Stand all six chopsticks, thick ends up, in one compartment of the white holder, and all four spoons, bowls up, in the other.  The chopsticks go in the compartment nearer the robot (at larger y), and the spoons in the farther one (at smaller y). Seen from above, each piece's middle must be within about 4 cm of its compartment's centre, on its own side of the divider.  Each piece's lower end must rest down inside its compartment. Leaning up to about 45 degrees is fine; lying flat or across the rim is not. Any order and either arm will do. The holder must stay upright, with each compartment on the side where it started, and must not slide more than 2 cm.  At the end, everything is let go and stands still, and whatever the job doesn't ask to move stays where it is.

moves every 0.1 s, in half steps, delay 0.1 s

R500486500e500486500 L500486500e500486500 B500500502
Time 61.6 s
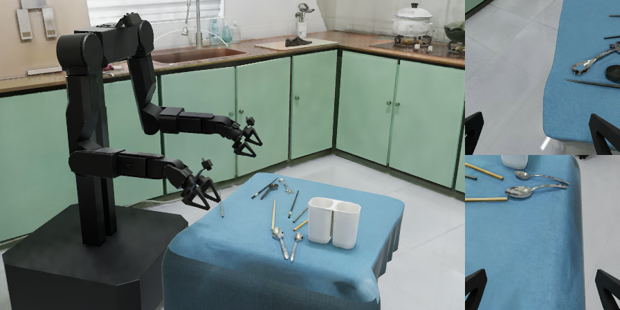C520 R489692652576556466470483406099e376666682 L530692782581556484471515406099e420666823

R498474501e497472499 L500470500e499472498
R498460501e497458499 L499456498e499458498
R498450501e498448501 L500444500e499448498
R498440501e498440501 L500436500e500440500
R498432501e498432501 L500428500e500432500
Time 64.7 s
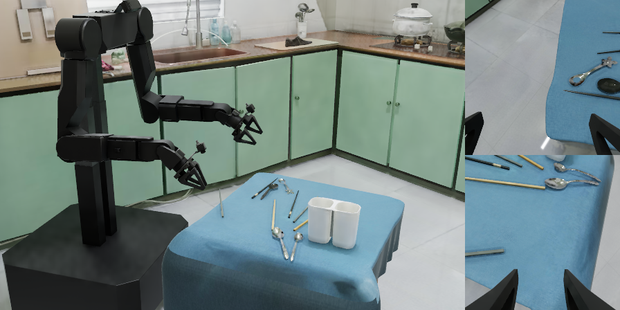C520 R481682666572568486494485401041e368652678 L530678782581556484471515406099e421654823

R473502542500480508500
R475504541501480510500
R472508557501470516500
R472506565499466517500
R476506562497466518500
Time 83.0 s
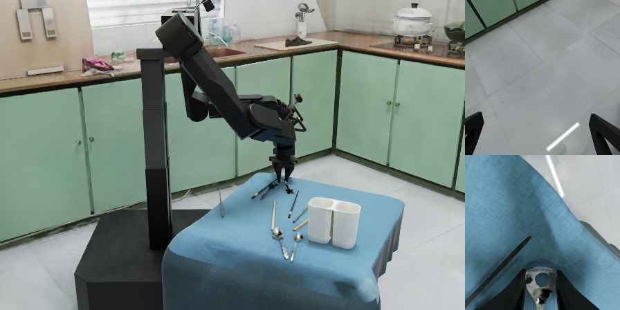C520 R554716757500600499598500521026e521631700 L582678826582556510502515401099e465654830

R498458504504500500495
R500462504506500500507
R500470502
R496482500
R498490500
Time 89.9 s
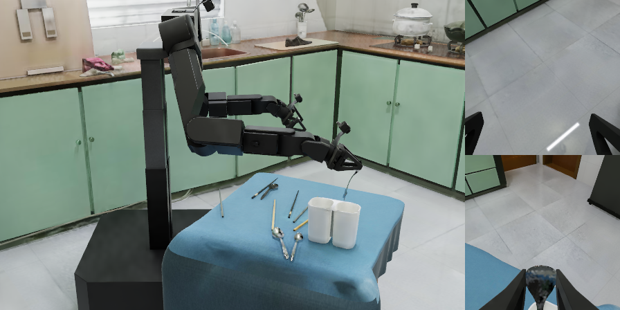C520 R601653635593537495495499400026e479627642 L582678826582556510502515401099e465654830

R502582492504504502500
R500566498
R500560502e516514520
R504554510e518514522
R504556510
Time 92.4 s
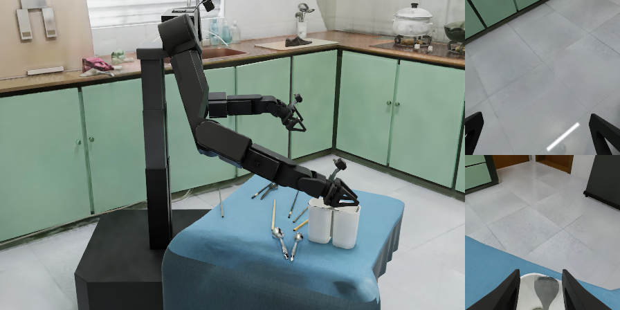C520 R599680633593537492491500400038e485631649 L582678826582556510502515401099e465654830

hold
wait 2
R496494502
R488488502
R472478505
R458468507
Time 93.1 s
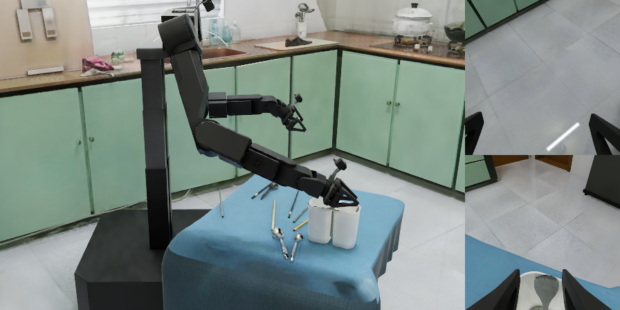C520 R599680633592538491491500400038e485631649 L582678826582556510502515401099e465654830

R442466515500492500500
R438460525500488500500
R462464515500492496500
R467478531500486498500
R459490545500480504500
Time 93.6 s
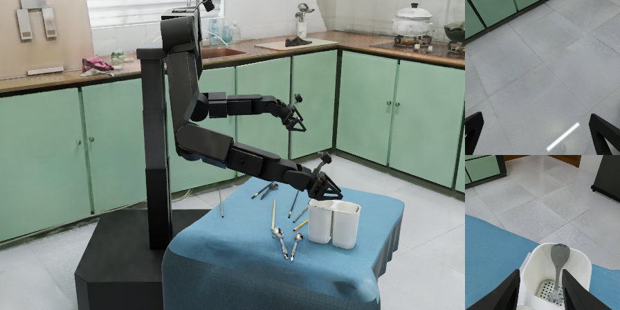C520 R588677639591541497496500400038e471633646 L582678826582556510502515401099e465654830

R453492543498480506500
R451502545498480508500
R457500555500478506500
R455506565500474508500
R451514567498474510496
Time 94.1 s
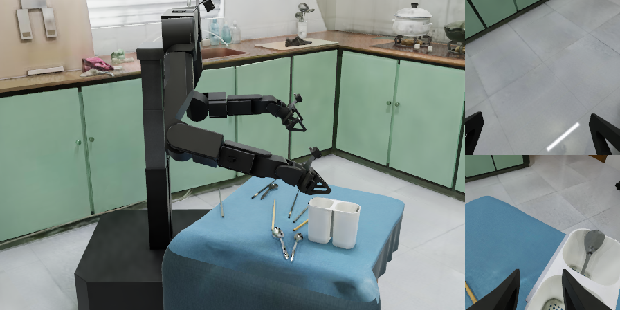C520 R579677651588546513515500401038e463632644 L582678826582556510502515401099e465654830

R451514563496474510500
R451516563496474508500
R467508539498484504500
R465512539498484506500
R459514549496478508500
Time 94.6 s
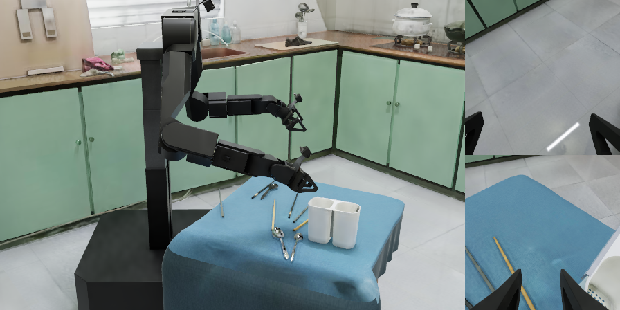C520 R571682665581552528532501405035e459630642 L582678826582556510502515401099e465654830

R447522563494474510500
R461514541496482506500
R463514541498482506500
R459516547494478508500
R451520561494474508500
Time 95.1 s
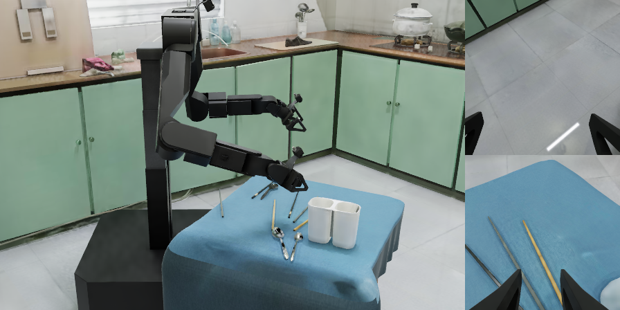C520 R563687676572558538547500412035e459630642 L582678826582556510502515401099e465654830

R461512543498484506500
R461514541498484506500
R455518551496478506500
R447524567494474508500
R463510545498484506500
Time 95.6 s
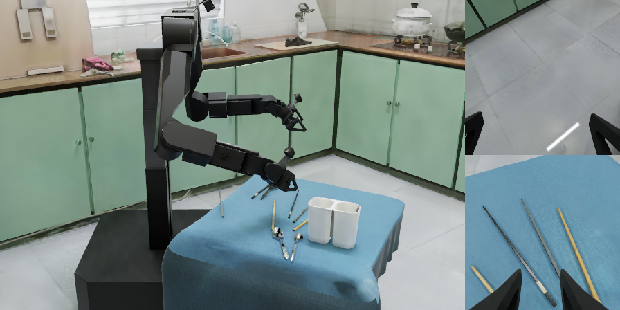C520 R556691686562563546560499420035e459630642 L582678826582556510502515401099e465654830

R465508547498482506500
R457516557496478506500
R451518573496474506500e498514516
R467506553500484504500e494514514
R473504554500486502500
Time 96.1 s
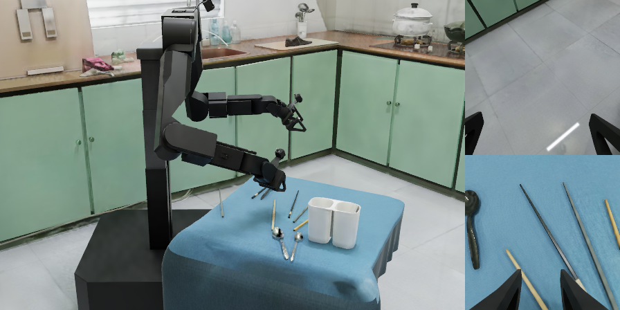C520 R546697699549570553574500432035e460631643 L582678826582556510502515401099e465654830

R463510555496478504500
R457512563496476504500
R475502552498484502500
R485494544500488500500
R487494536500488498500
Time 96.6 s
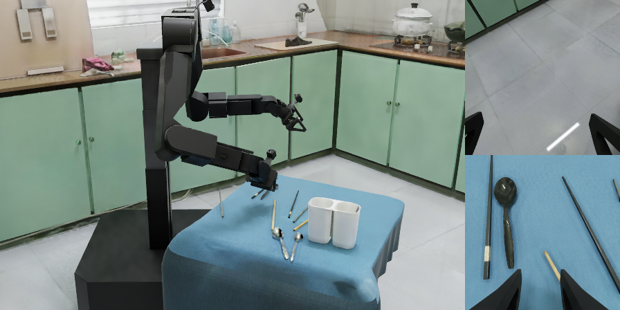C520 R538702709537575555582501443035e461634646 L582678826582556510502515401099e465654830

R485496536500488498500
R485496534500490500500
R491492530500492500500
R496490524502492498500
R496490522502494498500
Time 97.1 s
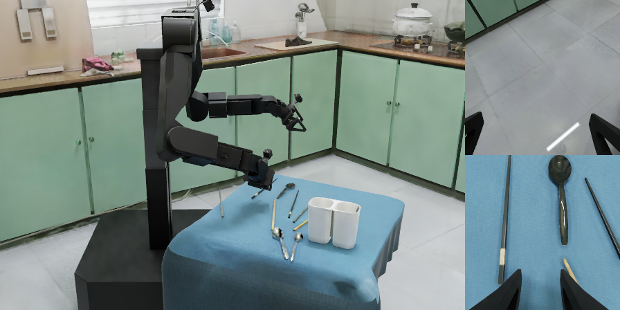C520 R534704714532576556586501450035e462635647 L582678826582556510502515401099e465654830

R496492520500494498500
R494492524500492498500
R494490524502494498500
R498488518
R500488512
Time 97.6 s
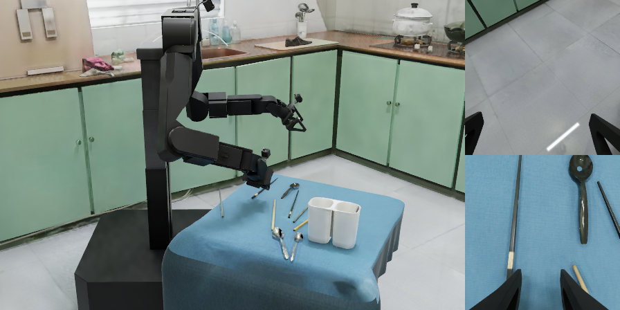C520 R533705717530577557588501453035e463636648 L582678826582556510502515401099e465654830

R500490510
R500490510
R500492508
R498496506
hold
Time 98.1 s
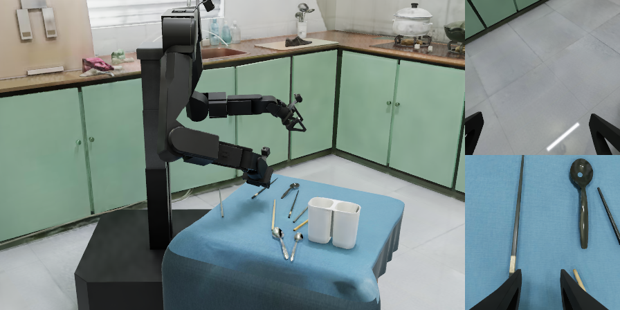C520 R533704718530576558588500453035e463636648 L582678826582556510502515401099e465654830

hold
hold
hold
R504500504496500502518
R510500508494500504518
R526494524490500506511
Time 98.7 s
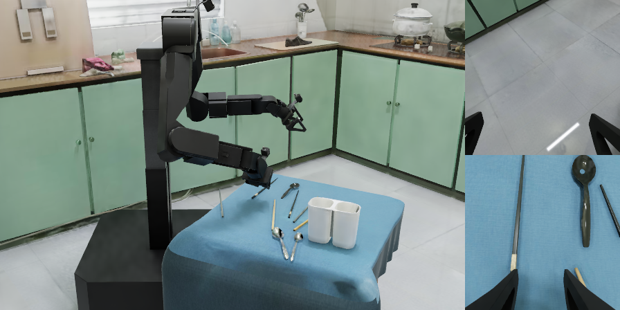C520 R532705718529578555589500454045e464637650 L582678826582556510502515401099e465654830

R543490531484502506500
R559486545482502508500
R559490549478502512500
R565494551476504512500
R563500547476504516500
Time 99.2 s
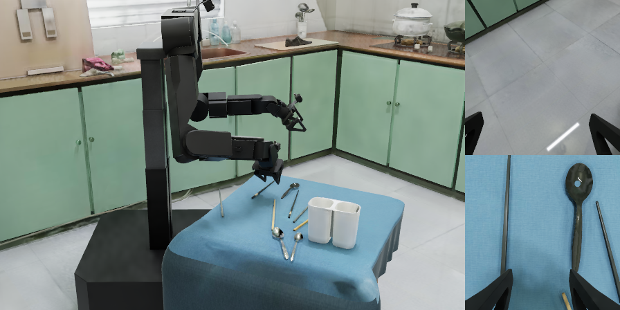C520 R541703726522589541589499454051e473641658 L582678826582556510502515401099e465654830

R557504543474504518500
R559504541474506518500
R538506525486504512500
R532508519488502510500
R528514505480504514500
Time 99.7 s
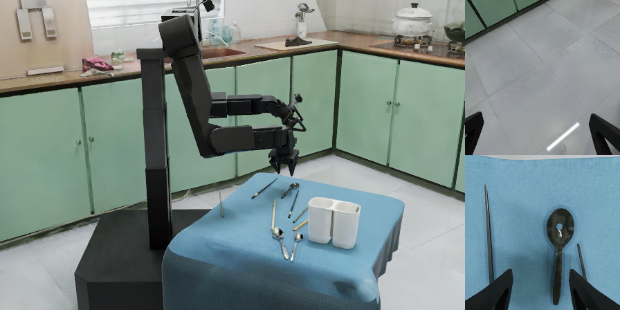C520 R555701739512597520588499452051e492645676 L582678826582556510502515401099e465654830

R534510517482504512500
R528500521490502506500
R518506506490502506500
R514514496488504508500
R520510498490504508500
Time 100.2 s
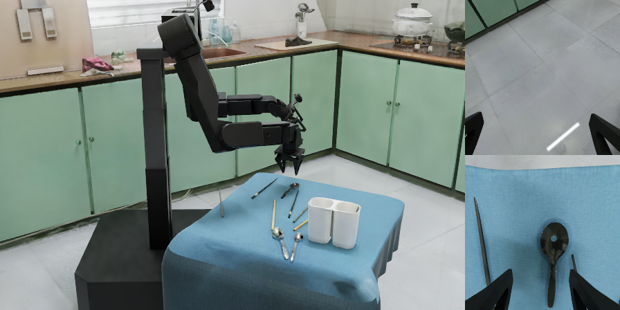C520 R559702743505599509587500451051e501643684 L581678827582556510502515401099e465654830

R520502506492502506500e538482515
R516504504492502506500e536480511
R508506494494500504500
R508508494494502506500
R508508498494504506500
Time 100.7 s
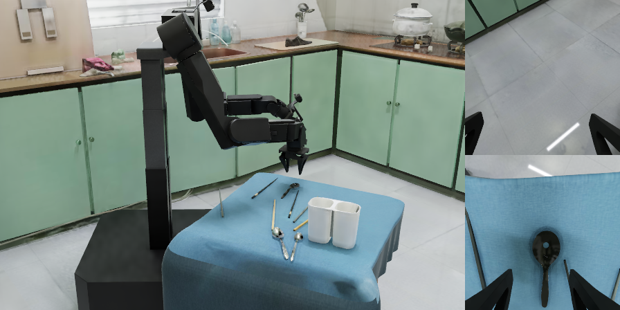C520 R563702745503600503587499451051e507641688 L581678827582556510502515401099e465654830

R512504502496504506500
R508502498
R504504492
R500506490
R500506490
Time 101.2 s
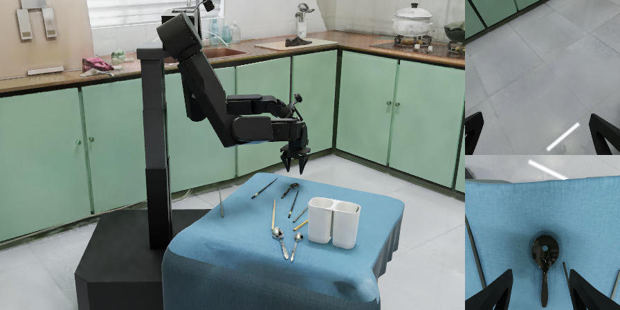C520 R564702746501600501587500451051e509640690 L581678827582556510502515401099e465654830

R502504492
R504500494
R504498496
R502500498
hold
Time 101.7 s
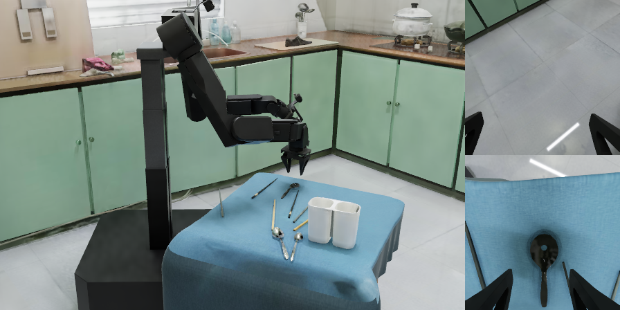C520 R564703745500600501587500450051e509640690 L581678827582556510502515401099e465654830

hold
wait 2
R500504500
R500510498
R500522496
R500532496498498498500
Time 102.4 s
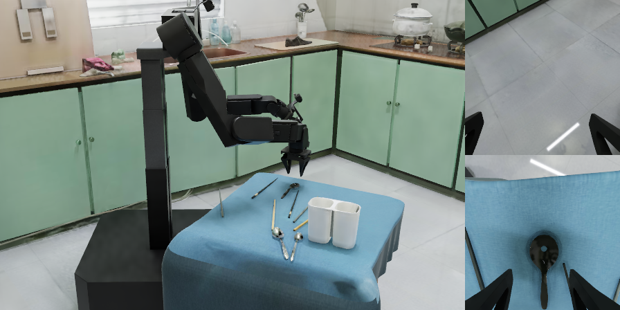C520 R564704745500600502586501449051e509640690 L581678827582556510502515401099e465654830

R500536494
R496532498
R500526500
R500516502
R500512502
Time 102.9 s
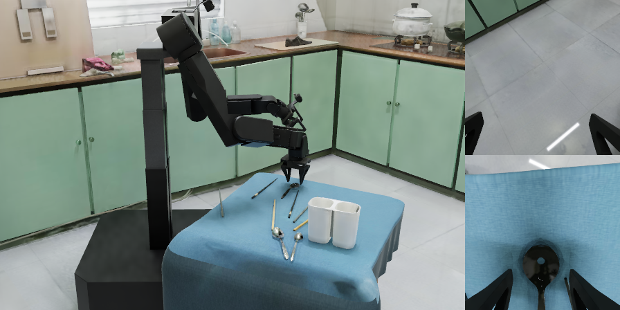C520 R564712744500600501586500450051e510639691 L581678827582556510502515401099e465654830

R500512504
R500514504e512492506
R500512506e512492506
R502510502
R502512500
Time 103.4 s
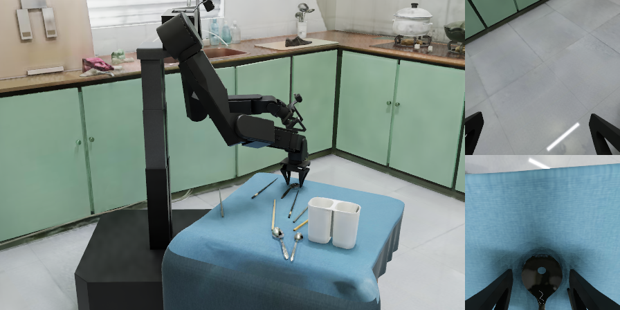C520 R564715744501600501587500450051e512638692 L581678827582556510502515401099e465654830

R500508502
R498504506
R500500506
R500502506
R500500506
R500500506
R500500506
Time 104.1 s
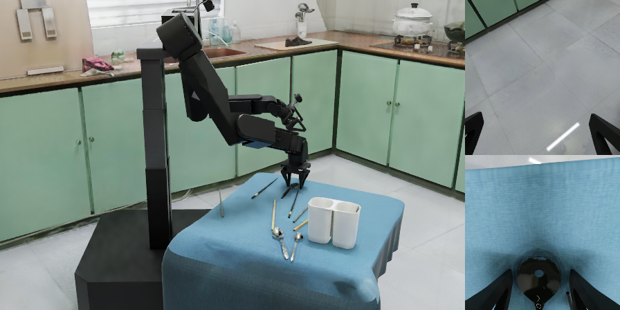C520 R564716743500600501587500450051e512638692 L582678827582556510502515401099e465654830

R500500506
R498502506
R498500506
R498500504
R498502504
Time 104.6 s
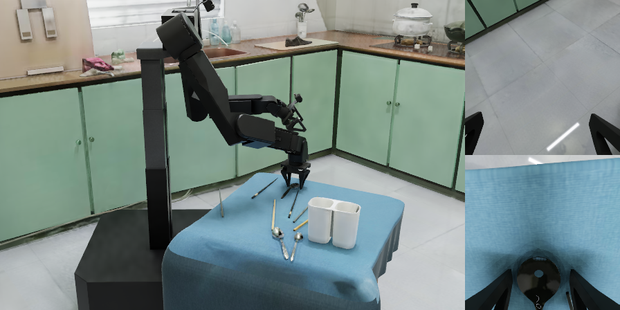C520 R564716743500600500587500450051e512638693 L582678826582556510502515401099e465654830

R498500504
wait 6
R498502504500498500495
R498502504500498500495
R498502502500500500494
R500500500500502500494
R500502500500502500495
R498500498500500500494
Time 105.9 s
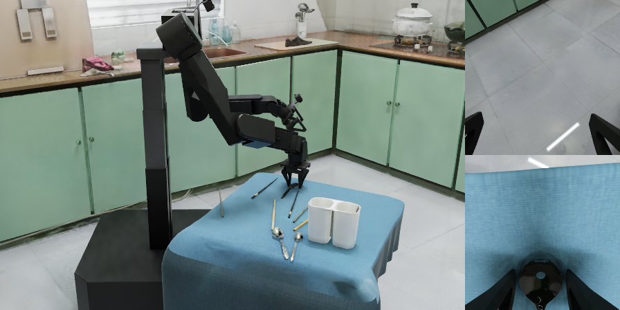C520 R564716744501600501587500450043e512638693 L582678826582556510502515401099e465654830

R498500496500500500494
R498500496500500500494
R498492496500500502494
R498486496500500500494
R502472500502500498494
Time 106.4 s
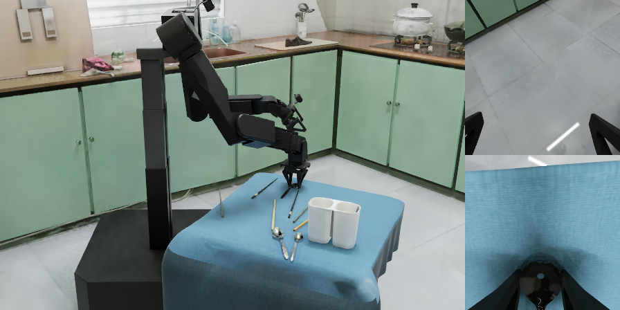C520 R564716744500600499587500451035e512638693 L582678826582556510502515401099e465654830

R504458500502500498495
R502464500504502498495
R500474500504502498507
R494488498
R494496498
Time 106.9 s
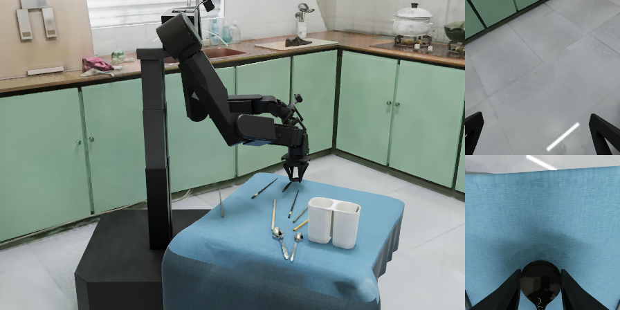C520 R565710744501600498587498451035e512638691 L582678826582556510502515401099e465654830

R496498496
R496498496
R496498496
R496498496
R496500494
R498498498
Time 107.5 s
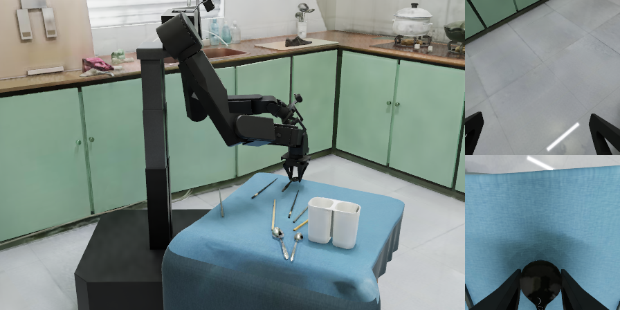C520 R565709744501600499587499451035e511638690 L582678826582556510502515401099e465654830

hold
hold
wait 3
R502494490504502498500
R508488480506506496500
R517478452510514492500
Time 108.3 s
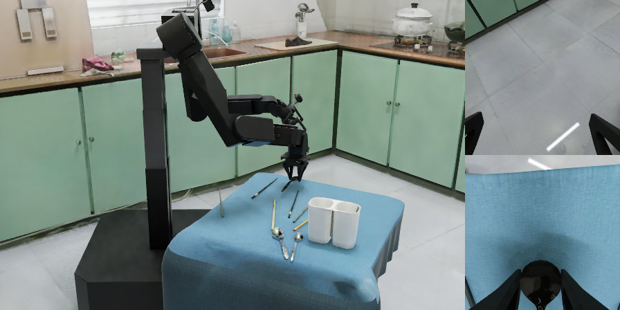C520 R565708743501600501586499450035e510639688 L582678826582556510502515401099e465654830

R521468438514518490500
R517472446510514492500
R519472450510512490500
R521466458514514488500
R521464446514516488500
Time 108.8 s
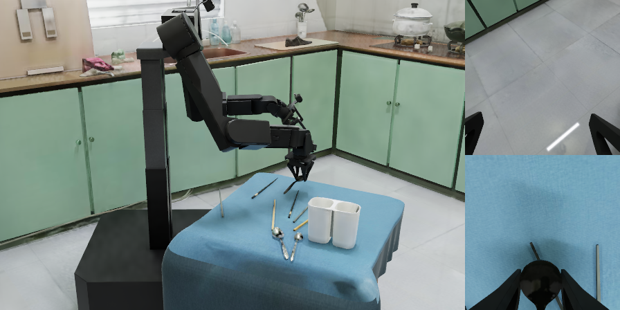C520 R569702731509599512579500439035e505638677 L582678826582556510502515401099e465654830

R523464432512518486500
R523464432512520486500
R519462440512518486500
R521462440510516486500
R521460440512516486500
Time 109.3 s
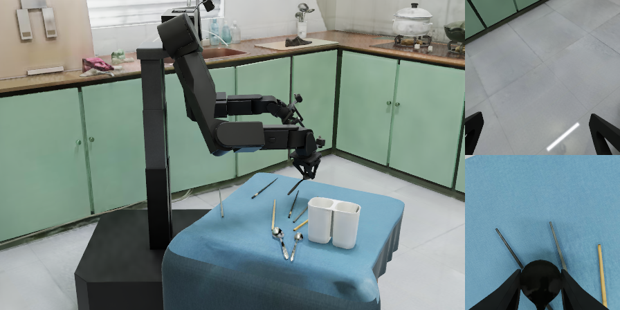C520 R574694717521596520569500428035e498637666 L582678826582556510502515401099e465654830

R523460438510518484500
R525454424512522480500
R527448416514524478500
R532444403512528478500
R534440405512528476500
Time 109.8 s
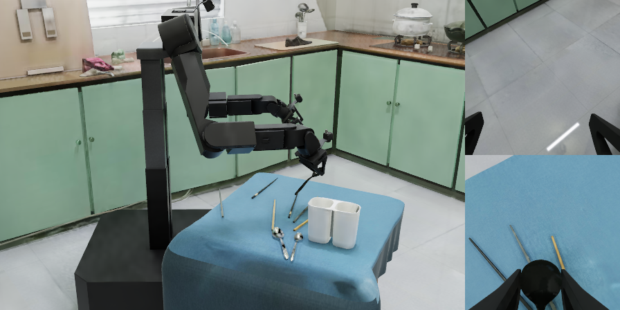C520 R581682698542587526553500415035e489635655 L582678826582556510502515401099e465654830

R532440409510526476500
R528442408508526476500
R530442407508526474500
R530440409508526474500
R530442407506526476500
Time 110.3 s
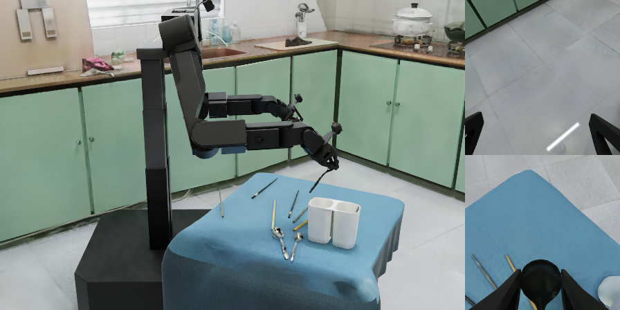C520 R589668677565573522533500406035e482632648 L582678826582556510502515401099e465654830

R530444407506526474500
R526458414504526478500
R519474424502522484500
R517488434502518488500
R519492426500520486500
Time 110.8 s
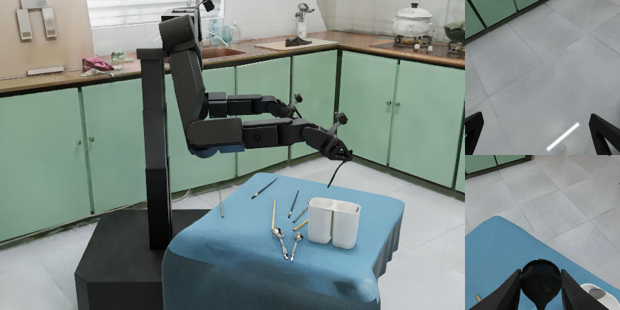C520 R597652656584553510512501401035e479630646 L582678826582556510502515401099e465654830

R523486418498522484500
R519490430500520488500
R519496436498518488500
R523500436498518484500
R515534452500514492500
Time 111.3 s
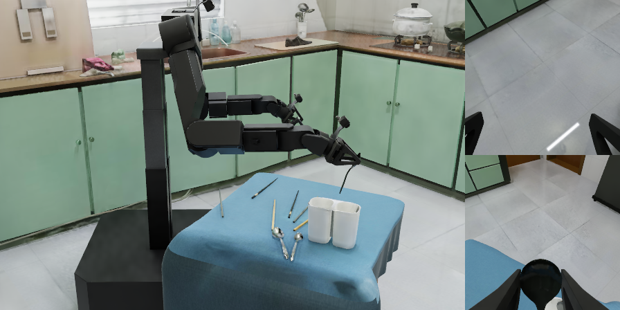C520 R600650642591542498498500400035e479630646 L582678826582556510502515401099e465654830

R507564468502510498500
R500584490502506502500
R498594502502502506500
R498574506
R498568506502500506500
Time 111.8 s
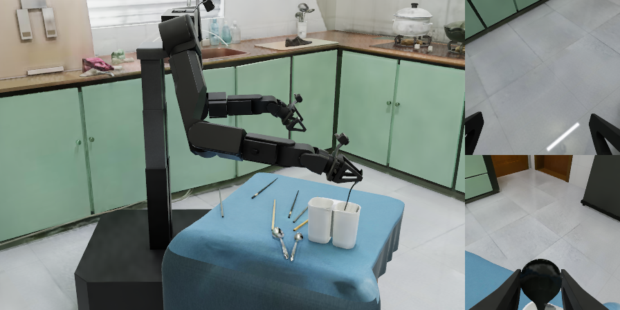C520 R601660634593534491490500400035e480632648 L582678826582556510502515401099e465654830

R500558508
R500560508
R504542510
R506532510
R508526510
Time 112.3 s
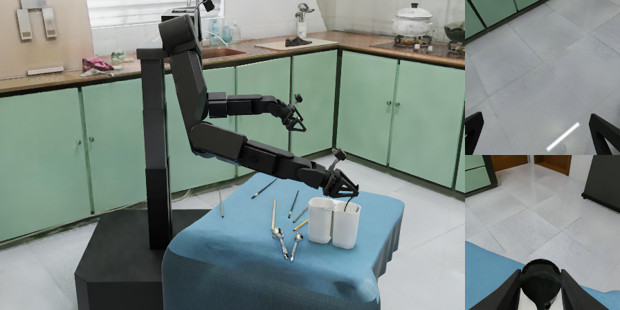C520 R599672633593536491490500401035e481633649 L582678826582556510502515401099e465654830

R506530510
R506530512
R508522512
R508518512
R508520512
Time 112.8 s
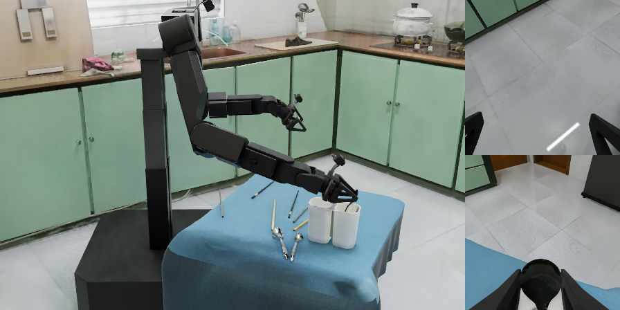C520 R598676633593536490490500401035e482633650 L582678826582556510502515401099e465654830

R506522512
R508520512
R508514512
R510510512500500502514
R508508512500500502513
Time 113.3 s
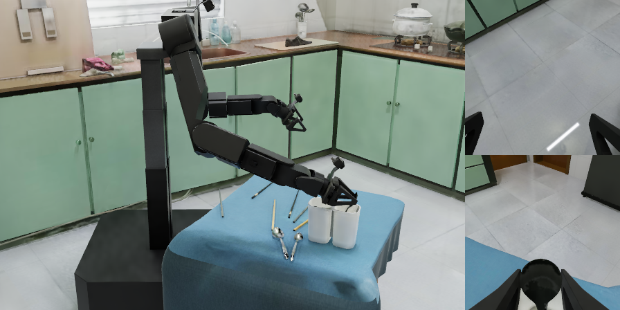C520 R598679633593536490489500401037e483633651 L582678826582556510502515401099e465654830

R510508514500498502508
R510506512
R508506512
R506504510
R502504506
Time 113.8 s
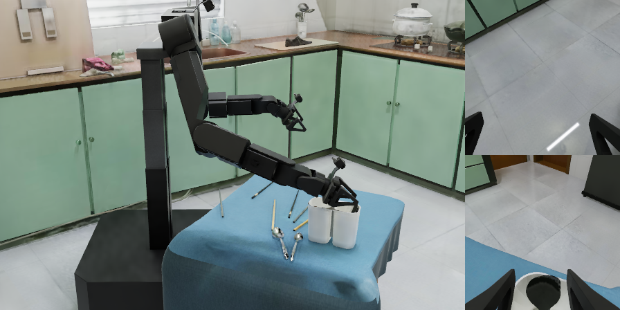C520 R599679634593537491490500401046e483633651 L582678826582556510502515401099e465654830

hold
hold
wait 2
R494494500
R488488502
R472478502
